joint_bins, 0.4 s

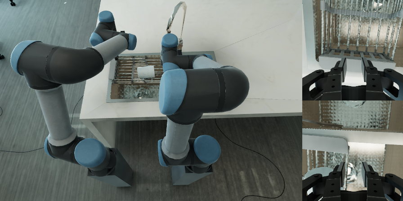R joints -179 -82 121 -135 -90 88, 490 -112 103, 11 0 -99, -99 -4 -11, 26. L joints -197 -65 94 -120 -90 69, 635 199 108, 0 0 -100, -100 -8 0, 24. Camera -192 -20 989, 49 0 -87, -3 -100 -2

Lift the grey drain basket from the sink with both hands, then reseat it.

131 137 128 116 128 141 79 129 139 119 127 128 138 73
